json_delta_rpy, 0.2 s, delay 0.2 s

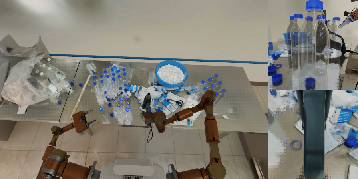R 468 -122 174, 75 17 -64, 22 -98 0, 84. L 420 349 143, 43 -87 22, -90 -44 0, 84. Camera -82 0 1304, 56 1 -83, 4 -100 1

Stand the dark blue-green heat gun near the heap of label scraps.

{"right": {"position": {"x": -0.5, "y": -0.6, "z": -0.9}, "rotation": {"roll": -0.2, "pitch": 0.0, "yaw": -0.3}, "grip": 1.00}}
